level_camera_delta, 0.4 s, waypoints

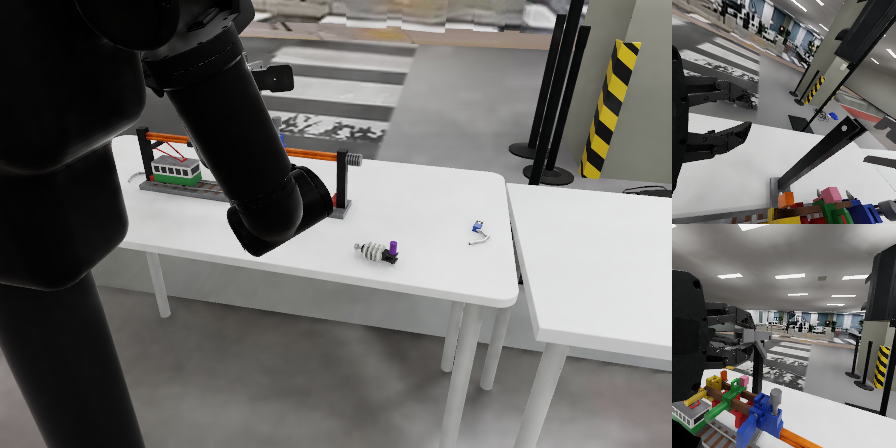R -202 237 1090, 4 8 100, 7 99 -9, 21. L -343 345 1283, 64 50 58, 2 75 -66, 25. Camera 559, 0 50 86, 100 -1 0

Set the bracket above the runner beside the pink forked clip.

R470494523506498511479 L499499501500500500501
